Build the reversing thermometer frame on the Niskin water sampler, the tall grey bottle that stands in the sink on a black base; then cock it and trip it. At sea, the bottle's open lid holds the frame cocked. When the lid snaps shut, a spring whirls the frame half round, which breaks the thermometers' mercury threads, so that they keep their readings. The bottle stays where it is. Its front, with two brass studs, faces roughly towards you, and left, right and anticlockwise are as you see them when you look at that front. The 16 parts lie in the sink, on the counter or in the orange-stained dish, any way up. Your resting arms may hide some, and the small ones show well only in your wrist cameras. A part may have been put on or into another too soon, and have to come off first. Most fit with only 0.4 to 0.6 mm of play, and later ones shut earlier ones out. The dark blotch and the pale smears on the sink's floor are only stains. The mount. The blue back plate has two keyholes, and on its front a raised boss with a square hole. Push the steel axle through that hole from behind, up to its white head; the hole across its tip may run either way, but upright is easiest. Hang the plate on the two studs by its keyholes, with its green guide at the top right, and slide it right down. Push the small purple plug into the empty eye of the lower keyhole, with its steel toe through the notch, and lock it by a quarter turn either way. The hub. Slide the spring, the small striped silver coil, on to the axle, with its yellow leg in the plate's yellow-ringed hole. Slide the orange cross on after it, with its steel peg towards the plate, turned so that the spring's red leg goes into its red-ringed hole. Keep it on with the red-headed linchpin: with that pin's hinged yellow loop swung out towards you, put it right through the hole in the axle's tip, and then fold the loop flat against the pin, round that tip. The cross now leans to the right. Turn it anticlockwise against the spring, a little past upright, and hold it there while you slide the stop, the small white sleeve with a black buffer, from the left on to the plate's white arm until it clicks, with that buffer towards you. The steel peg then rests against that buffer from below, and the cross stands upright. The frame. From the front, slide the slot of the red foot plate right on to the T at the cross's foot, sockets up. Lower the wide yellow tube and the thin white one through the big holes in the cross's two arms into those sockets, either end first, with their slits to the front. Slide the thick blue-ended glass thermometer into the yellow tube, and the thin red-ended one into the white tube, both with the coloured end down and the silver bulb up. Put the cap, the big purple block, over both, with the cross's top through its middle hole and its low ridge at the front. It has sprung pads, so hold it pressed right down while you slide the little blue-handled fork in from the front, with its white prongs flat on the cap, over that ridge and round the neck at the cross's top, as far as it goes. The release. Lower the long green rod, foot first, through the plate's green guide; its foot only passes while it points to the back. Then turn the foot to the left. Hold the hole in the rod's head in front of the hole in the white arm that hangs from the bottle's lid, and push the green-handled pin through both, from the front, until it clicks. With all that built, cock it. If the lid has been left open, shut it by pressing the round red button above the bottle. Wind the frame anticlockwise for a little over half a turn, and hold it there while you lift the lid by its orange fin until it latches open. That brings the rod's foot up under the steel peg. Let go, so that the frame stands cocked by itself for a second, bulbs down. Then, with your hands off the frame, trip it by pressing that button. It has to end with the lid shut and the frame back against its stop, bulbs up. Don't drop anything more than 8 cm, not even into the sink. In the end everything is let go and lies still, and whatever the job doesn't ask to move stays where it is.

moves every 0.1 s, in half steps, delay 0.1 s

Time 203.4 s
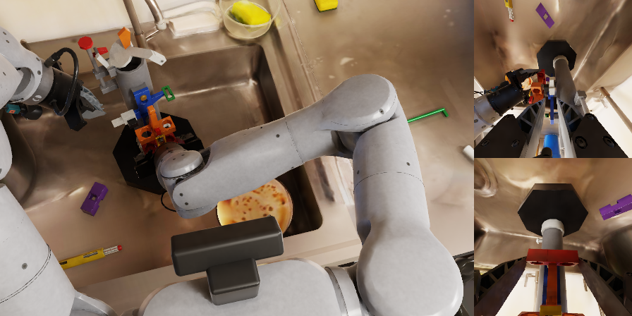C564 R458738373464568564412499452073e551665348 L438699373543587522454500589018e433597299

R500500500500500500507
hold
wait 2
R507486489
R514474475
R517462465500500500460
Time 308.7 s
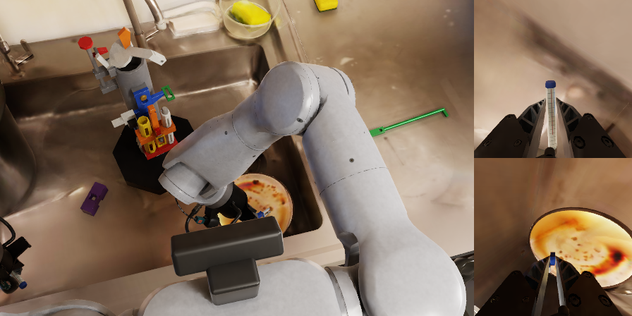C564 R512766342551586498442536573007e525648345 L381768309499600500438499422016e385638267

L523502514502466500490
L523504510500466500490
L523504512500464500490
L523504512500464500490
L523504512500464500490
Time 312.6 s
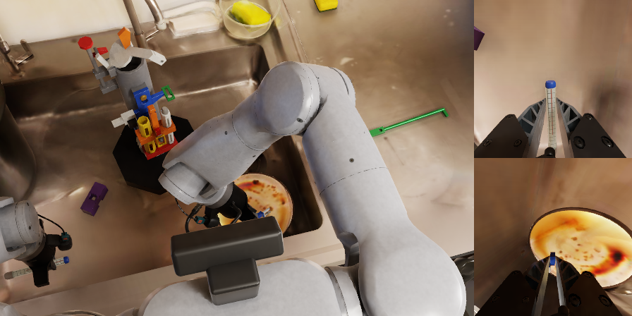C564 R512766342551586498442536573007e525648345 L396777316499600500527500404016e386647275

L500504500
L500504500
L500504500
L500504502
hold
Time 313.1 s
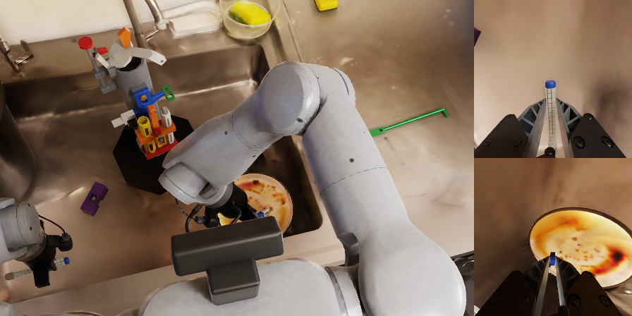C564 R512766342551586498442536573007e525648345 L396778316499600500528500404016e386648276

L500500500
hold
L500498500
L500496498
hold
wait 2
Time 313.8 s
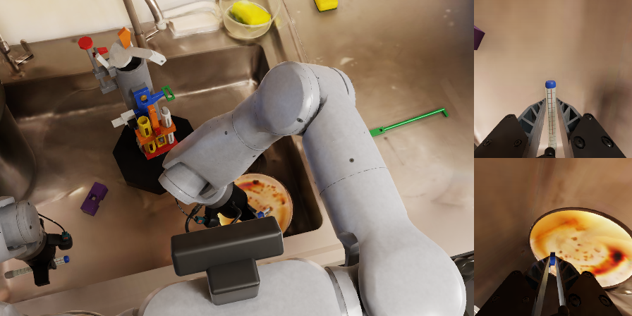C564 R512766342551586498442536573007e525648345 L396777317499600500527501404016e386648276

hold
hold
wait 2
L500500500500500500514
L500500500500500500514
L500500500500500500511
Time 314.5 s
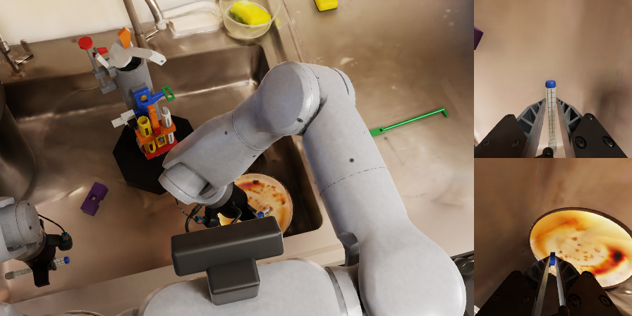C564 R512766342551586498442536573007e525648345 L396777316499600500527500404027e386647276

hold
hold
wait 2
L488482497500500498500
L478464494503500494500
L472470498505498492500
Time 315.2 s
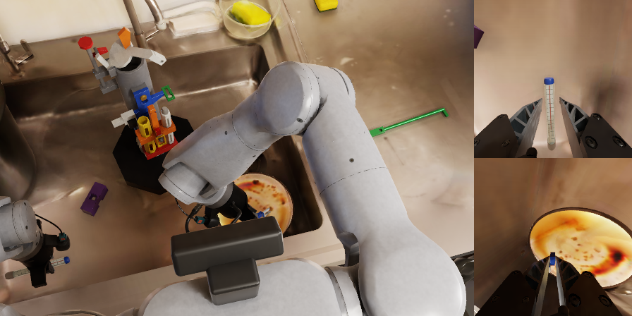C564 R512766342551586498442536573007e525648345 L394774315501600500527500404028e385647273

L474482496503498492500
L470488493503498494500
L470490495503498494500
L470490493503498494500
L468488495503498494500
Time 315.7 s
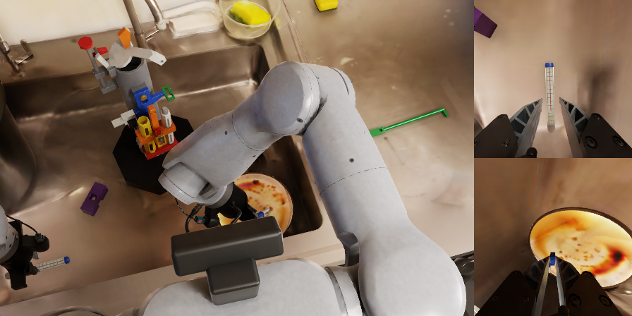C564 R512766342551586498442536573007e525648345 L388770313508600502527500404028e384646264

L478492496
L478496498502498496500
L476496494503500494500
L467494491503498494500
L470494493503498494500
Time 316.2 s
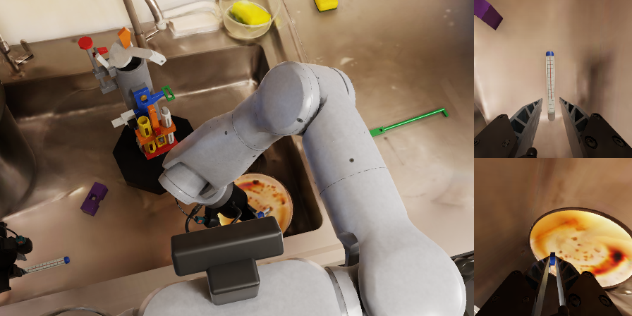C564 R512766342551586498442536573007e525648345 L383769312513599504527500404028e384646260

L472496496503498494500
L474496496
L476496494500498496500
L482498494
L482498494500498496500
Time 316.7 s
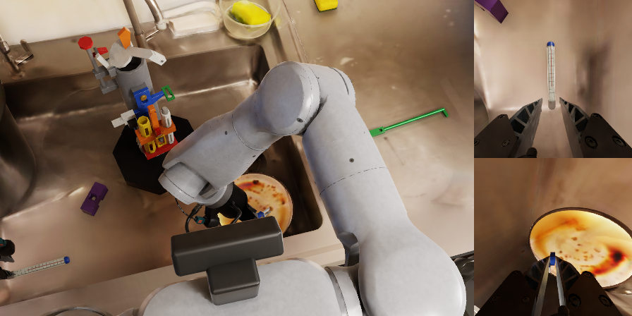C564 R512766342551586498442536573007e525648345 L377768311517598505528500404028e384647258

L484498495
L482498496500500496500
L486498497
L486500497500500498500
L490500499
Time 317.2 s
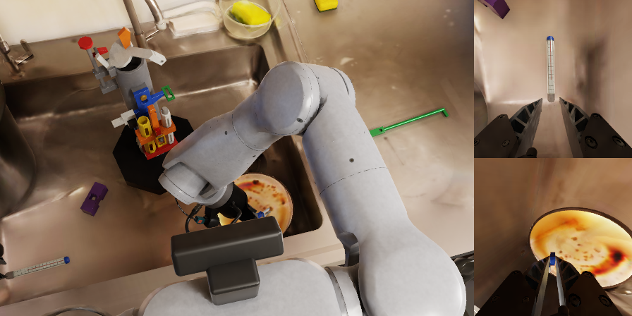C564 R512766342551586498442536573007e525648345 L374767310521598505528499404028e384647258

L490498499
L492498501502500498500
L492498501
L490498499
L490498499500498498500
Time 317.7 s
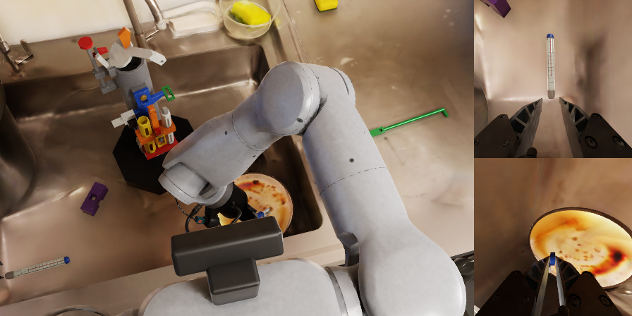C564 R512766342551586498442536573007e525648345 L372767309522597506528500404028e384647259

L490498499
L490500499500500498500
L492498499
L490498499
L492498499502500498500
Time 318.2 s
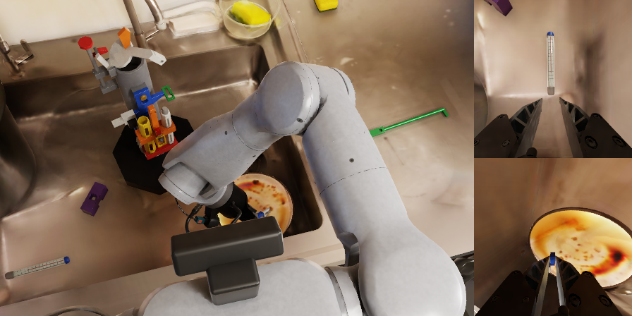C564 R512766342551586498442536573007e525648345 L370767309524597507528499404028e384648259

L492500499
L494500499
hold
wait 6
L504510502
L510522505
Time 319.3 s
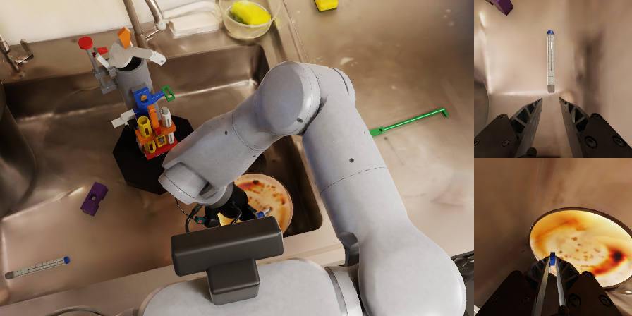C564 R512766342551586498442536573007e525648345 L369767309525597508529500404028e384648260

L512528501
L508522499
L506522499
L506526501
L508528499
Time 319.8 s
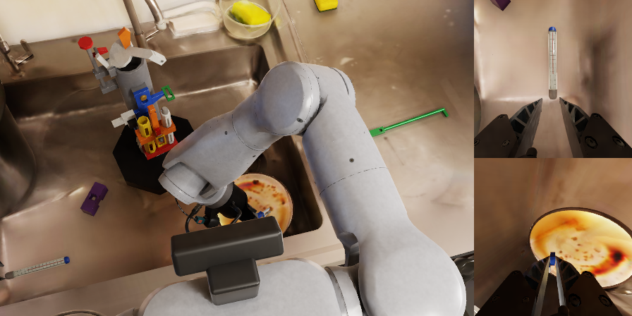C564 R512766342551586498442536573007e525648345 L372774310525597508529500404028e384649266

L506522497
L504518498
L502512498
L502510498
L502504500498500500471
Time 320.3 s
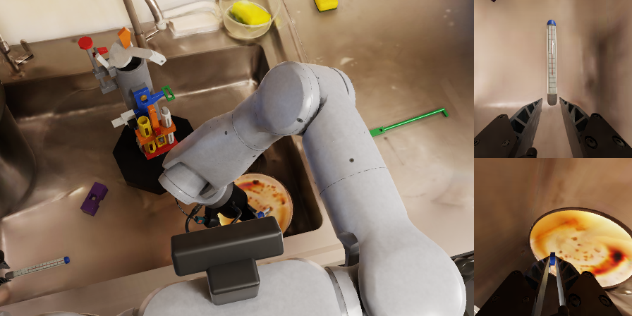C564 R512766342551586498442536573007e525648345 L372777310525597507529500404028e385651269

L502502500498500500471
L500500500500500500485
L500502498500500500485
L500500498500500500485
L498486498
L498472498
L498456498
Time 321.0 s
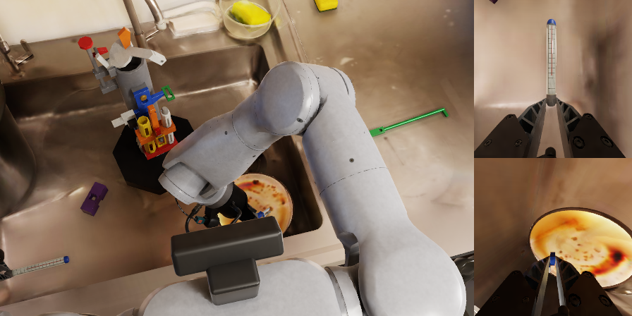C564 R512766342551586498442536573007e525648345 L372774310525597506528499404015e384650267

L498442500
L500462504
L501486506
hold
L500502496
